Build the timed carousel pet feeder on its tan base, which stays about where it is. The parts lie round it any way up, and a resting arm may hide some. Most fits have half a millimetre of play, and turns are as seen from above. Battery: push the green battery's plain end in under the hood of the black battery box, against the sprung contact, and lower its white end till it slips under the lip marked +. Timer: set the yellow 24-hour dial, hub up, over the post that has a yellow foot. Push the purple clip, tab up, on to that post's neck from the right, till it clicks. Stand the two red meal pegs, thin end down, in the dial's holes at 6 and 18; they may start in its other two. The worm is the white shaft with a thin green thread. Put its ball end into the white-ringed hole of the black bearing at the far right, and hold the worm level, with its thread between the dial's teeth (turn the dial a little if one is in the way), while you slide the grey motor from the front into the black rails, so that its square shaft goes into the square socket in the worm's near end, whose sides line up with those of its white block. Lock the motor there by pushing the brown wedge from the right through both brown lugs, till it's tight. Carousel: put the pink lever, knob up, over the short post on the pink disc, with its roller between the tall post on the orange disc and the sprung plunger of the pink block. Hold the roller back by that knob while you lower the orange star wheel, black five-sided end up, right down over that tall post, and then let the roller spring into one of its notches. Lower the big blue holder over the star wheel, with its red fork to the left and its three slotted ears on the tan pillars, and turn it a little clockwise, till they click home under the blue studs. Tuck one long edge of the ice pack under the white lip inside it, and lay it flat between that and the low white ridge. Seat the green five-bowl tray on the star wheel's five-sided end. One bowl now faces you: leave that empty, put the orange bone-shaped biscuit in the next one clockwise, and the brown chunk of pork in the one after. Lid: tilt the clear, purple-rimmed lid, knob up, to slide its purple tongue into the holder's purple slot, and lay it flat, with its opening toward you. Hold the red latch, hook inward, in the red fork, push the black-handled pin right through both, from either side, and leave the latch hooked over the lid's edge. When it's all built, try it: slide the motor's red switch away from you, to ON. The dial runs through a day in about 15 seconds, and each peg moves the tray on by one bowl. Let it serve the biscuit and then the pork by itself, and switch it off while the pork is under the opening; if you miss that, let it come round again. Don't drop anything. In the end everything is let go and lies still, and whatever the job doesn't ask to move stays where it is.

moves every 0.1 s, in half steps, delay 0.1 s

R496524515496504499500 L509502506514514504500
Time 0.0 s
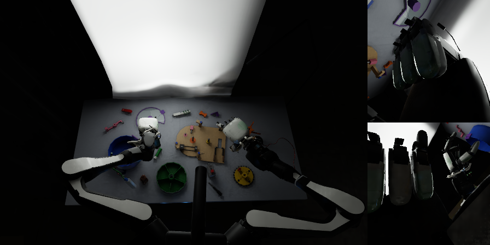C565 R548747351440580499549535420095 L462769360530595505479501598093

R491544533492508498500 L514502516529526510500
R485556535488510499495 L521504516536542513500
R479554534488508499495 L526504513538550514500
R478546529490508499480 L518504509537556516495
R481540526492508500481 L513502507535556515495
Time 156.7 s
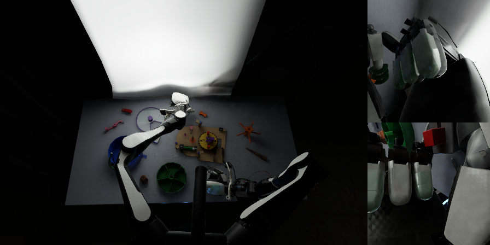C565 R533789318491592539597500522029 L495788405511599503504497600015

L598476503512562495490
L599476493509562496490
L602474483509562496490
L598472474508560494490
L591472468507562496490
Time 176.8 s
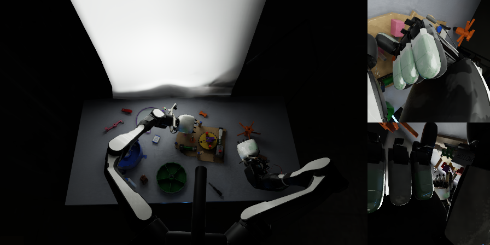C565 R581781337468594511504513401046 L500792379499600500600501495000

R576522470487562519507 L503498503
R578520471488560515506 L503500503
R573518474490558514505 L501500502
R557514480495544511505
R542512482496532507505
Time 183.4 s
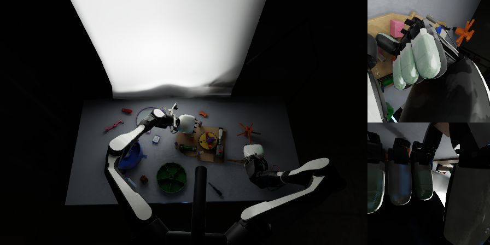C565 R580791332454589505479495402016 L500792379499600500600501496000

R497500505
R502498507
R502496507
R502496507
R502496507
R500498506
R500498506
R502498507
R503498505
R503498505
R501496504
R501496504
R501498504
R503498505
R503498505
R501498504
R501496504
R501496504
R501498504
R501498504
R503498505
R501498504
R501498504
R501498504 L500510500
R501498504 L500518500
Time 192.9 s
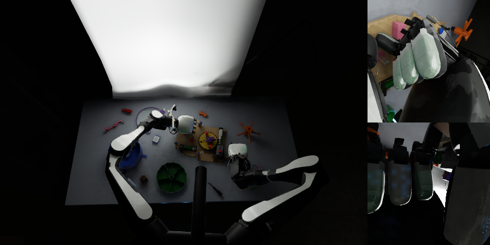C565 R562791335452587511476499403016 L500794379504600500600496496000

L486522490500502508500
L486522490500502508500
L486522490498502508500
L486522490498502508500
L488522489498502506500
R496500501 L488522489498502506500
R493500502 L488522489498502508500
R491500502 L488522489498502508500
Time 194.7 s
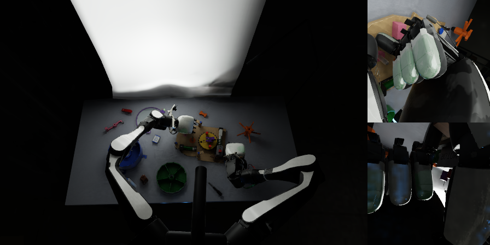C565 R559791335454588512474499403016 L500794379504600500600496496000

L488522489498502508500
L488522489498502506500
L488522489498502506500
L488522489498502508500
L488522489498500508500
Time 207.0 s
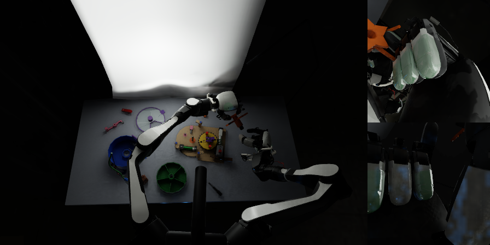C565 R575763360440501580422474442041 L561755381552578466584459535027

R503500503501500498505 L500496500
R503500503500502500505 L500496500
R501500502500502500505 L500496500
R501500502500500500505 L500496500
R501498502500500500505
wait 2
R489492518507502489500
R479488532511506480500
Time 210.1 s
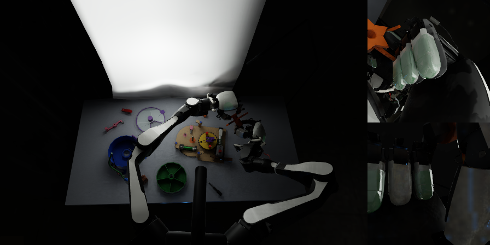C565 R568759371444503583418489444028 L561754381553578466584459535027

hold
hold
R500500500500500500483
R500500500500500500483
R500500500500500500484
R500500500500500500484
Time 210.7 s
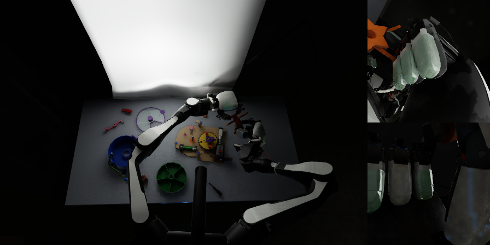C565 R568759371444503583417489445028 L561754381553578466584459535027

R500500500500500500484
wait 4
L501500498500502500520
L500500500500502500520
L501500498500500500514
L500502500500500500509
L501504498500500500506
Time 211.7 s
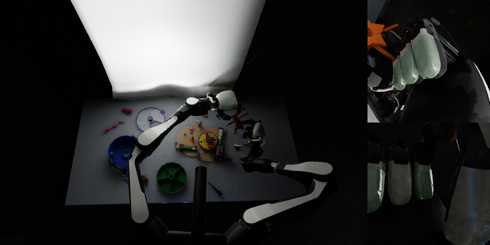C565 R568760371444504583417489445028 L561753381553578466584458535035

L501504498500500500505
L501504498
L501504498
L485492517
L470478536
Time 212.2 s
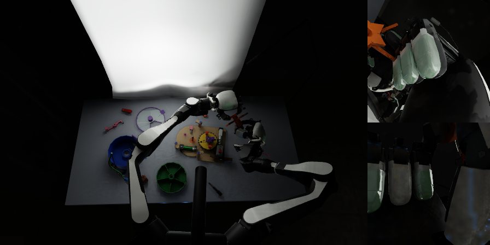C565 R568760371444503583417489445028 L561753381553577465584458535036

L443472553499492504500
L425472559496482507500
L390496548489472512500
L366512539486464515500
R494500498508488486490 L351528525485462517500
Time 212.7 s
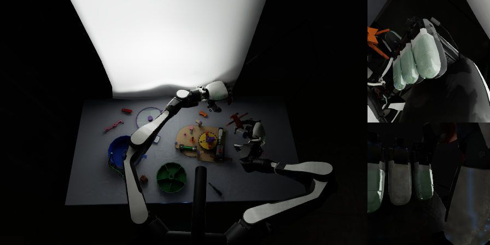C565 R568760371444503583417489445028 L546748391554577466580464547036

R488498499515474473490 L347536518485462517500
R485504496521466460490 L348540506486462515505
R485508494522462454490 L349542500488462515505
R483508494523460450490 L350542496488462515506
R485508494523460450490 L353542494488462515506
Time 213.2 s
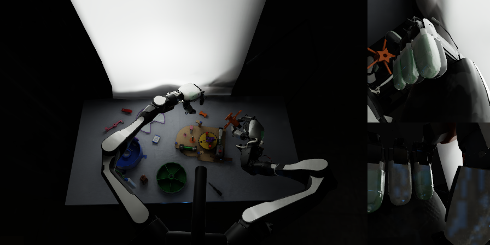C565 R562758370424510564440525424028 L510757393555579473562483576038

R486506496525460451490 L353540493490462516507
R488506497525460451490 L352540488492462516507
R488506499525460451490 L353540486492460516508
R490504499525460451490 L353538484490458516507
R487502501525460451490 L354536482492458516508
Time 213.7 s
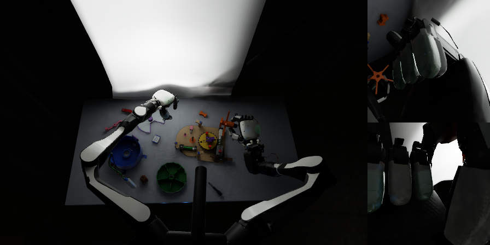C565 R557758369413533537488559420028 L478766390554582483535497594042

R489502501525462451490 L354534482493460519507
R489500503527462451490 L354532480492458516508
R490496506527462451490 L357530479492458514507
R490494506527460451490 L355528477494458517508
R490490508529460452490 L355526477497460520507
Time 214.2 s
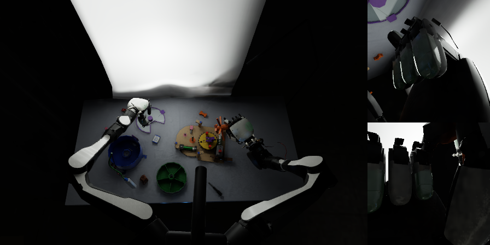C565 R551759368423562516543568441028 L445774386549587494500507600047

R491490510529462452490 L353522478499460520506
R489488512529462452490 L352518480499460520505
R488488513531462454490 L352514482501458519505
R488488513531462454490 L353512484503456519500
R486492513528464456490 L366514475503462519500
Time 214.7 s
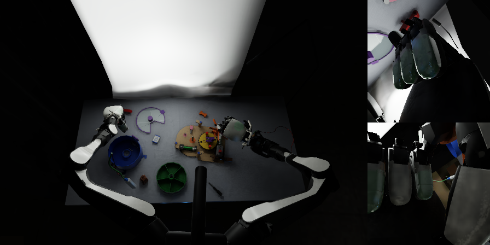C565 R547760367448585509581553476028 L416779381539592507467507594049

R486492515530464458490 L384520468502466515500
R484494514529466462490 L414522467498478516500
R480496513529466462490 L437518473499484512500
R475498510526466463490 L471512486499490504500
R473496509526466465490 L487508493
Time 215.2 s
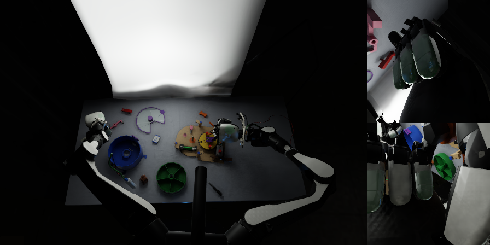C565 R544762367482597517597515517027 L393783374526595516445501584050

R477494510522472473490
R479494511518476480490
R485492509511488490490
R489492503504496499490
R493494502
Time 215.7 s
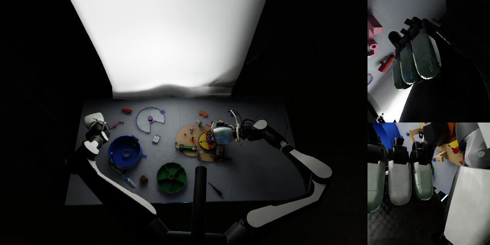C565 R541762368494596526594497533027 L393783374526595516445501583050

R498498501
hold
R496498501
R496498501
hold
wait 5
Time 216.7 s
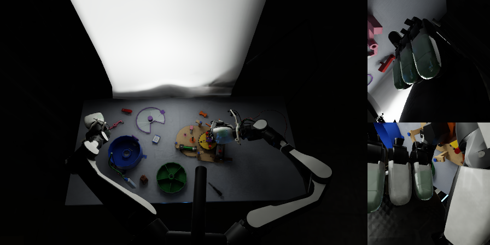C565 R540762368494596526594497533027 L393784374526595516445501583050

hold
L496508509500500500488
L491516518500500500488
L492524521500500500480
L496526515500500500484
L499524512500500500490
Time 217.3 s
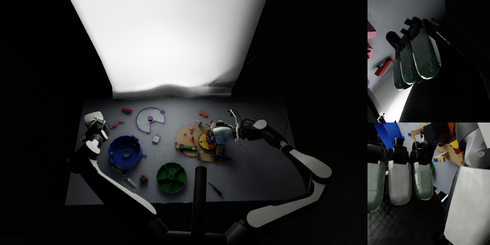C565 R540762368494596526594497533027 L391786377525595517444500583035

L500518506
L501514504
L501514502
L502516501
L502518501
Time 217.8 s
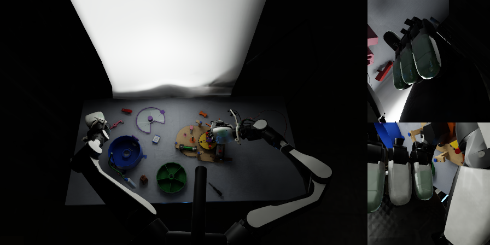C565 R540762368494596526594497533027 L391790379526595517444500583029

L502518501
L500512500500502500492
L500504500500502500492
L498500499499500502495
hold
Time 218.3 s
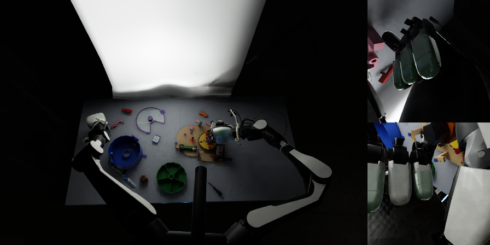C565 R540762368494596526594497533027 L392793379526595516445501584023

hold
hold
hold
L500500500500500500491
L500500500500500500491
L500500500500500500493
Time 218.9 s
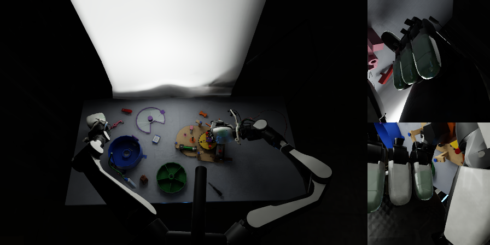C565 R540762368494596526594497533027 L392793379526595516445501583016

hold
hold
hold
hold
L500500500500500500488
L500500500500500500488
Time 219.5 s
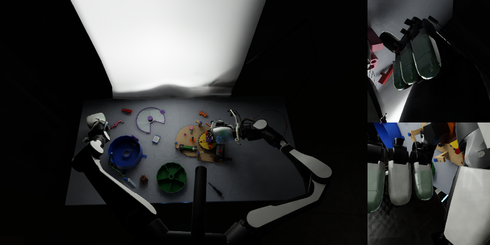C565 R540762368494596526594497533027 L392793379526595516445501583013

L500500500500500500491
L500500500500500500492
L500500500500500500492
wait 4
L500472500
L500444500
L517422505502508501492
L535412507502516501492
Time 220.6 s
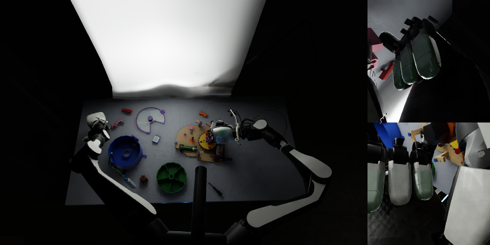C565 R540762368494596526594497533027 L393788378526596515446502584012

L581432507502526499492
L619454504504532493492
L644478503503536488492
L651490500501538490492
L649492500502538492492
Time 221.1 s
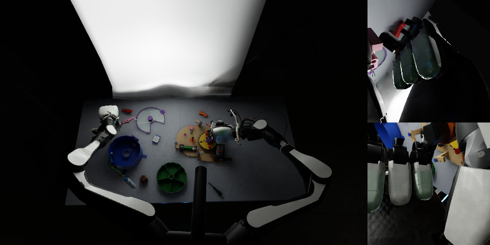C565 R540762368494596526594497533027 L415775380528596509470500595012

L651492500503536490492
L654496497502536492492
L656496497502536492492
L656498495502538494492
L657498493502538494492
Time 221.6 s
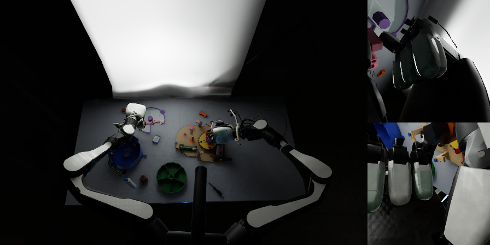C565 R540762368494596526594497533027 L448773381531595502500498600012

L653504491499536496492
L650510488499536498492
L626524485498528499492
L600534483498522501492
L568540485498512501492
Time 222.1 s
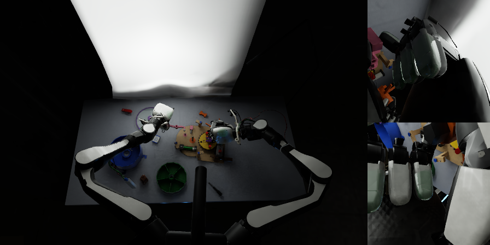C565 R540762368494596526594497533027 L482776378531595493529498596012

L544542489
L520528495
L507514498
hold
hold
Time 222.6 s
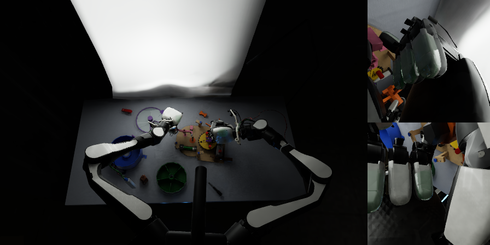C565 R540762368494596526594497533027 L488782376530595491531499595012

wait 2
L502504499
L505508495498500501492
L510512492
L510508494
L505504497
